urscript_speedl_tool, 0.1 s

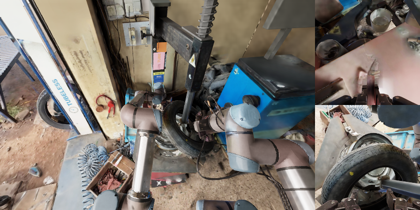R 204 573 386, -19 87 45, -17 -48 86, 52. L 87 990 875, 26 96 -4, -37 6 -93, 14. Camera 1627, 0 72 69, 100 0 0

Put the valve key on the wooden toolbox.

speedl(in_tool([0.000, 0.000, 0.000, 0.00, 0.00, 0.00]), a=5) # right
rq_move(105) # right
speedl(in_tool([-0.076, 0.026, -0.113, 0.09, -0.17, -0.13]), a=5) # left
rq_move(255) # left
